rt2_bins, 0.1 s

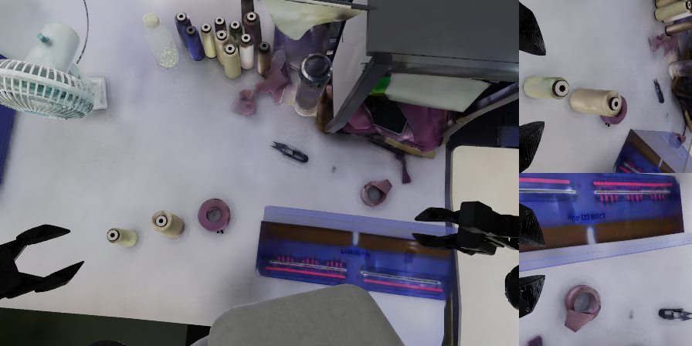R 302 -318 127, 12 49 -86, 98 -19 2, 30. L 195 430 182, 44 -63 -64, -82 -57 0, 69. Camera 182 38 980, 25 2 -97, 8 -100 0

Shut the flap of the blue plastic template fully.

0 125 128 127 129 127 127 178 128 128 128 128 128 128 61
